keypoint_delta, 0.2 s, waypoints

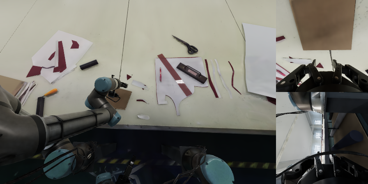R -37 780 -116, 46 0 89, 0 100 0, 43. L -141 744 391, 14 87 48, -96 0 29, 67. Camera 794, -1 92 39, 100 1 0

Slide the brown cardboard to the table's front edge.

R500500500500495500500504500 L498521492499494512508494510
